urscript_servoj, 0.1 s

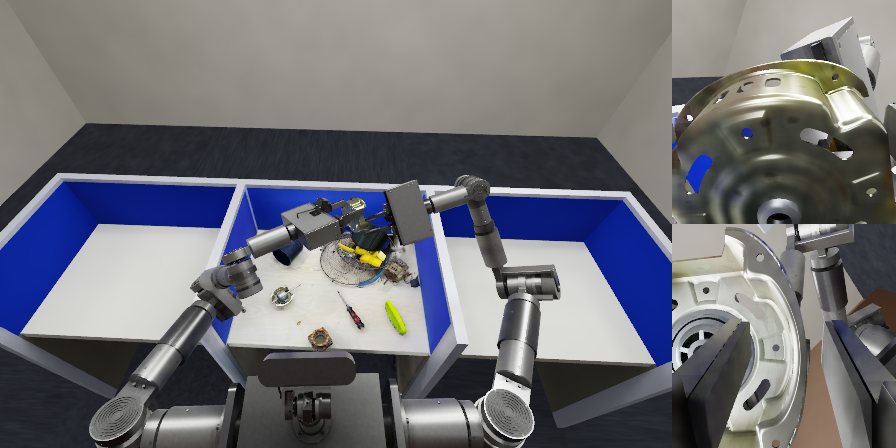R joints -7 59 56 -81 129 85 98, 425 -136 657, -16 95 -27, -65 -31 -70, 26. L joints -161 -103 142 -116 -21 73 -64, 443 -91 710, 50 -86 -4, -79 -48 39, 78. Camera -124 -40 1292, 66 -2 -75, -3 -100 0
servoj([-0.1242, 1.0278, 0.9775, -1.4095, 2.2433, 1.4902, 1.7105]) # right
rq_move(172) # right
servoj([-2.8121, -1.8020, 2.4855, -2.0226, -0.3672, 1.2736, -1.1151]) # left
rq_move(6) # left

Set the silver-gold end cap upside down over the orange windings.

servoj([-0.1213, 1.0194, 0.9816, -1.3803, 2.2518, 1.5160, 1.6939]) # right
rq_move(174) # right
servoj([-2.8129, -1.8007, 2.4845, -2.0226, -0.3631, 1.2736, -1.1150]) # left
rq_move(137) # left
